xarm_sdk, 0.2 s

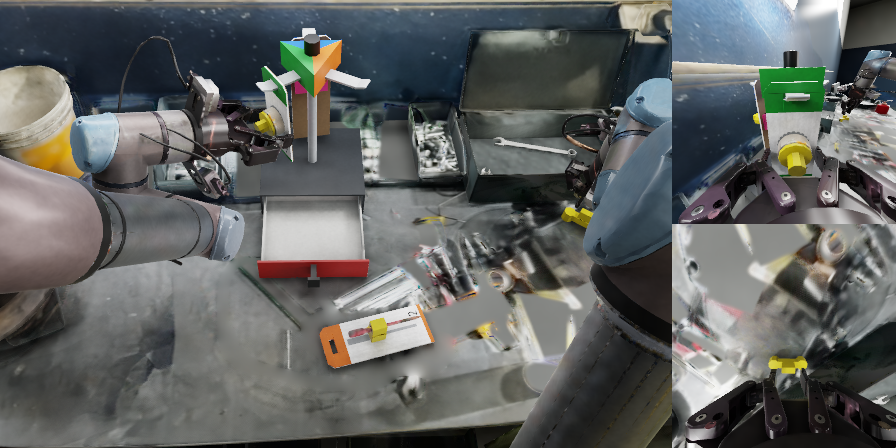R 619 -503 59, 20 -15 -97, 61 79 0, 40. L 695 60 176, 50 -77 -39, -84 -55 0, 70. Camera 5 3 847, 59 -4 -81, -3 -100 3
right.set_servo_cartesian([619.4, -503.1, 59.5, 179.8, 14.8, 142.0])
right.set_gripper_position(387)
left.set_servo_cartesian([694.7, 60.1, 176.4, 179.9, -66.9, -56.7])
left.set_gripper_position(679)

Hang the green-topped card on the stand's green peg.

left.set_servo_cartesian([696.8, 56.1, 176.3, 179.5, -67.8, -56.4])
left.set_gripper_position(584)
